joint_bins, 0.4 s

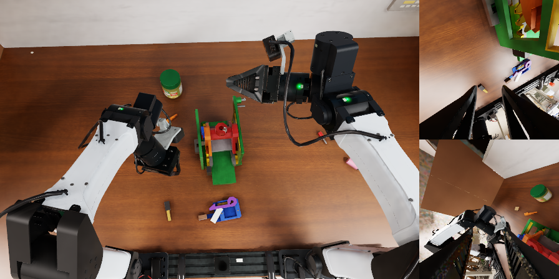R joints 11 89 75 -13 -65 36, 365 -24 328, 21 96 -20, 43 -27 -86, 50. L joints -14 95 68 -70 18 7, 245 137 106, -18 -29 -94, -30 -89 34, 40. Camera 67 31 785, 36 0 -93, -2 -100 -1

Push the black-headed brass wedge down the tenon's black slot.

128 128 128 128 128 128 136 124 138 127 108 118 85 106
